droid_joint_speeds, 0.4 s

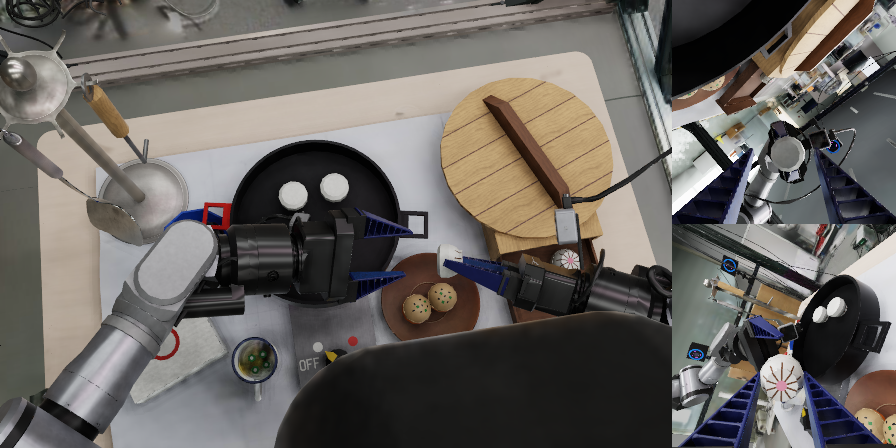R joints 12 -22 -8 -88 -114 74 -133, 277 -152 201, 52 85 -11, 30 -31 -90, 44. L joints -29 26 -41 -73 -65 -53 -129, 301 -89 184, -2 -95 -31, 74 -22 63, 62. Camera 140 26 967, 26 -4 -96, -16 -99 0

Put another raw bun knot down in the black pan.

[0.00, 0.00, 0.00, 0.01, -0.01, 0.00, 0.00, 1.00, 0.14, -0.09, 0.05, 0.02, 0.12, 0.02, 0.00, 0.40]
